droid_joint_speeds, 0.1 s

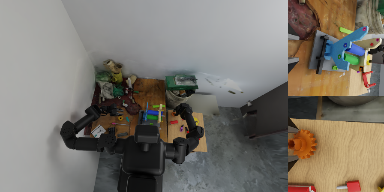R joints -36 -41 42 -63 -158 3 -75, 468 -330 18, -3 26 -97, -99 -15 0, 39. L joints -77 93 -101 -118 47 1 -44, 339 251 221, 15 -76 -63, -98 -20 0, 30. Camera -85 14 1424, 47 2 -88, 9 -100 2

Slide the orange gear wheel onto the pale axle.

[-0.01, 0.04, 0.03, 0.11, 0.01, 0.04, 0.06, 0.64, 0.00, 0.00, 0.00, 0.00, 0.00, 0.00, 0.00, 0.72]
